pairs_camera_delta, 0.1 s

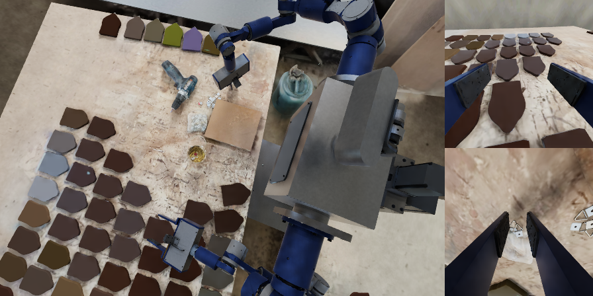R 53 -300 1063, 11 12 99, -83 56 3, 24. L -245 302 841, -86 -26 44, 37 -91 18, 86. Camera 1001, 0 -20 -98

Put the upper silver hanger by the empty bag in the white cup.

R: position x=+0 y=+1 z=+4 rotation rx=+0.0 ry=+0.1 rz=+0.1 grip=+1 | L: position x=+0 y=+0 z=+0 rotation rx=-0.1 ry=+0.0 rz=+0.0
